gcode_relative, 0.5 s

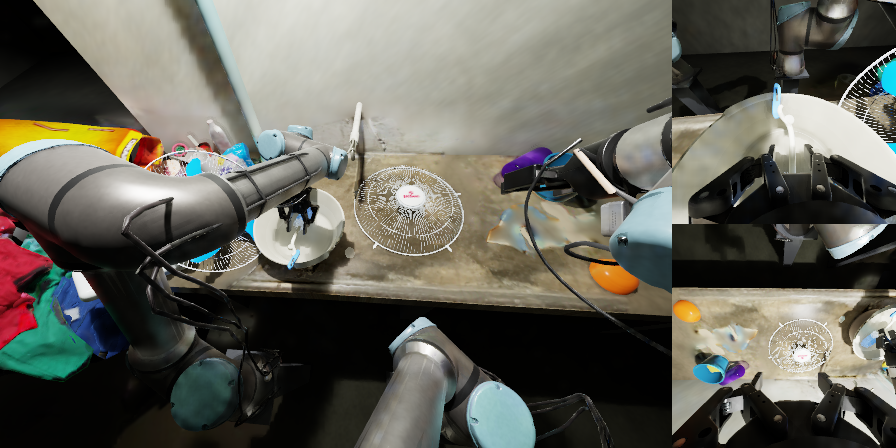R 369 -322 420, 47 2 -88, 0 100 2, 88. L 443 188 99, -64 8 -77, 12 99 0, 50. Camera 71 -1 772, 51 8 -86, 7 -100 -5

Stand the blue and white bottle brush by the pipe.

T2 G91 G1 X-2.9 Y0.6 Z-3.4 A0.0 B0.0 C0.0 S50.5
